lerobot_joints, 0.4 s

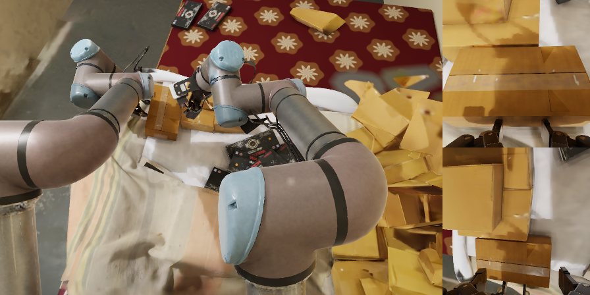R joints 103 -48 80 -140 -69 -72, 721 163 121, 21 42 -88, -98 5 -21, 87. L joints 95 -35 69 -124 -113 -84, 767 337 -1, 4 -38 -93, -100 1 -4, 49. Camera 113 15 940, 48 3 -88, 7 -100 0
{"right_j1.pos": 103.1, "right_j2.pos": -47.8, "right_j3.pos": 79.6, "right_j4.pos": -140.3, "right_j5.pos": -69.1, "right_j6.pos": -72.4, "right_grip.pos": 100, "left_j1.pos": 95.1, "left_j2.pos": -35.2, "left_j3.pos": 69.0, "left_j4.pos": -123.8, "left_j5.pos": -112.8, "left_j6.pos": -83.5, "left_grip.pos": 56}

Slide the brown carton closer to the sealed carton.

{"right_j1.pos": 103.1, "right_j2.pos": -47.5, "right_j3.pos": 79.3, "right_j4.pos": -140.4, "right_j5.pos": -69.1, "right_j6.pos": -72.3, "right_grip.pos": 100, "left_j1.pos": 95.4, "left_j2.pos": -35.4, "left_j3.pos": 68.7, "left_j4.pos": -123.2, "left_j5.pos": -112.8, "left_j6.pos": -83.2, "left_grip.pos": 57}
